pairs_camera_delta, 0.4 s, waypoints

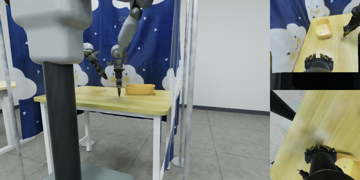R -113 38 1137, 1 98 18, -16 -18 97, 7. L -249 -100 1370, 53 82 22, -16 35 -92, 26. Camera 265, -1 -98 -18

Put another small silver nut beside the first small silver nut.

R: position x=-4 y=+6 z=+1 rotation rx=+0.1 ry=-1.0 rz=-0.2 grip=-7 | L: position x=-1 y=+0 z=+0 rotation rx=+0.1 ry=+0.3 rz=+0.3 grip=+1
